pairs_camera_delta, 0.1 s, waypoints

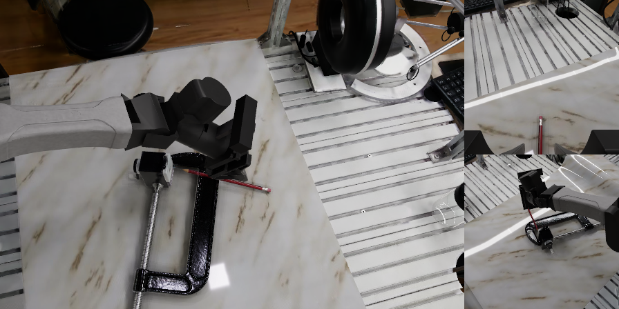R 21 29 809, 77 38 51, -13 88 -46, 37. Camera 819, 7 -45 -89

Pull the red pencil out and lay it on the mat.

position x=-12 y=+11 z=+22 rotation rx=+0.4 ry=-4.0 rz=+2.5 grip=-1
